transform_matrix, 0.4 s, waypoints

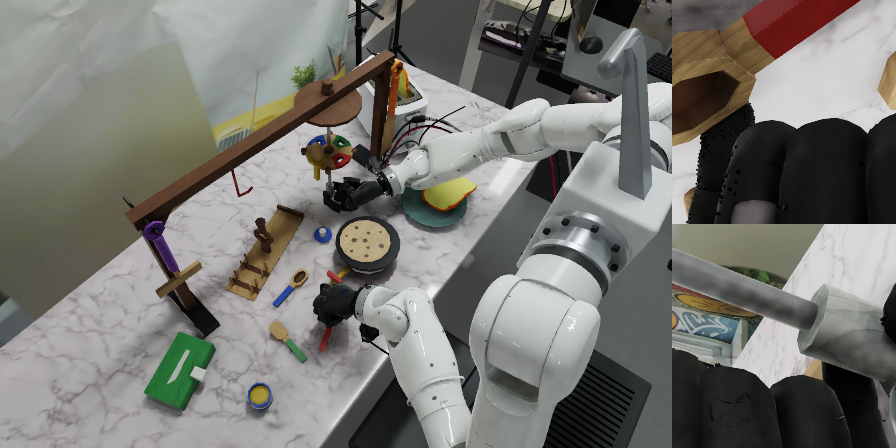R 577 -103 50, 87 11 -48, 5 -99 -13, 20, tips 22 -138 206, 32 -152 190, 12 -122 113, 25 -126 115, 25 -115 98. L 349 167 31, 6 -17 -98, 93 37 -1, 28, tips -15 146 191, -3 174 194, -8 130 109, -4 126 98, 9 126 85. Camera 41 551 1052, 36 -46 -81, -79 -61 0
right matrix: 0.492 0.049 0.869 0.577 -0.092 -0.990 0.108 -0.103 0.866 -0.134 -0.482 0.050; gripper: 0.020; thumb: 0.022 -0.138 0.206; index: 0.032 -0.152 0.190; middle: 0.012 -0.122 0.113; ring: 0.025 -0.126 0.115; little: 0.025 -0.115 0.098
left matrix: -0.361 0.931 0.056 0.349 0.916 0.365 -0.167 0.167 -0.176 -0.009 -0.984 0.031; gripper: 0.028; thumb: -0.015 0.146 0.191; index: -0.003 0.174 0.194; middle: -0.008 0.130 0.109; ring: -0.004 0.126 0.098; little: 0.009 0.126 0.085

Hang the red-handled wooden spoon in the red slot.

right matrix: 0.492 0.050 0.869 0.577 -0.092 -0.990 0.108 -0.103 0.866 -0.133 -0.482 0.050; gripper: 0.000
left matrix: -0.308 0.922 0.234 0.333 0.742 0.386 -0.548 0.141 -0.596 0.005 -0.803 0.114; gripper: 0.000; thumb: -0.015 0.147 0.191; index: -0.003 0.175 0.195
